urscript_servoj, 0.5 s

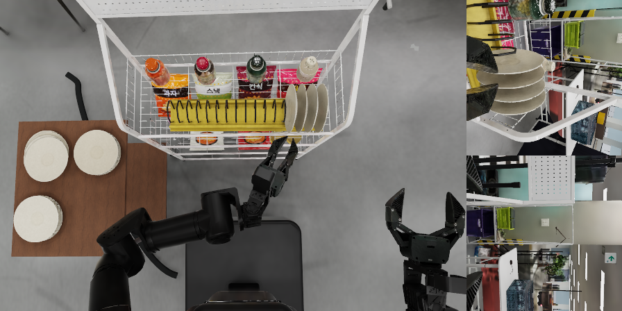R joints 85 -25 -43 -152 -48 -15 -10, 319 -410 365, 100 -10 -1, -10 -100 0, 94. L joints -27 22 -73 -112 57 13 54, 445 -138 159, 82 -45 -37, -41 -89 18, 14. Camera 313 -10 1097, 10 3 -99, -1 -100 -4
servoj([1.4812, -0.4438, -0.7518, -2.6454, -0.8297, -0.2617, -0.1831]) # right
rq_move(0) # right
servoj([-0.4784, 0.3775, -1.2682, -1.9500, 0.9915, 0.2339, 0.9423]) # left
rq_move(216) # left

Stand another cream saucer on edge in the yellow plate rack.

servoj([-0.3950, 0.4009, -1.1850, -1.9639, 0.9077, 0.2288, 0.8992]) # left
rq_move(215) # left
